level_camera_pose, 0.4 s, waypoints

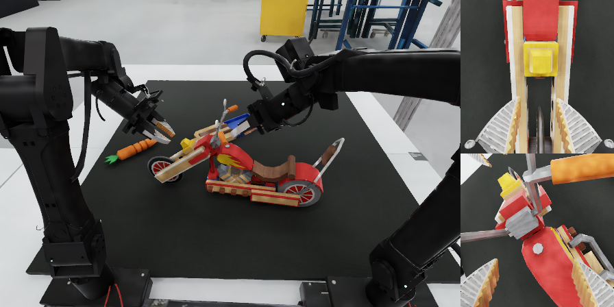R 28 346 479, -72 67 17, 54 39 74, 53. L -172 383 516, 73 67 -15, -18 -2 -98, 26. Camera 566, -1 66 76, 100 1 0
R507586370428567517554539574053 L457596379573567485482498402026

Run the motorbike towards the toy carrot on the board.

R511594368430571513521503598064 L460590378579560487483500401026
